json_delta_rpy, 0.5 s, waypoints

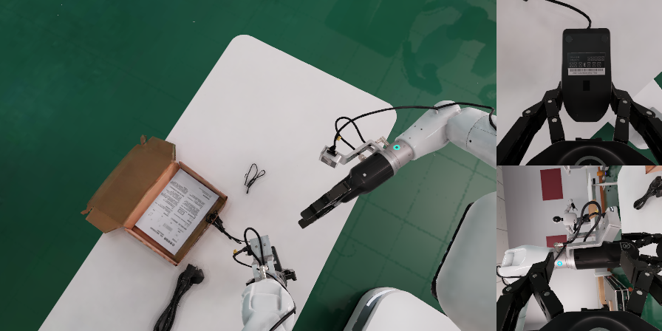R 399 -71 279, 38 92 -2, -7 1 -100, 87. L 385 52 68, 2 -19 -98, -68 -72 12, 59. Camera 416 120 1191, 16 -24 -96, -83 -55 0

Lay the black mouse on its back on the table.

{"right": {"grip": 0.85}, "left": {"position": {"x": -1.9, "y": 0.6, "z": -22.3}, "rotation": {"roll": 2.4, "pitch": -0.1, "yaw": -1.5}, "grip": 0.17}}
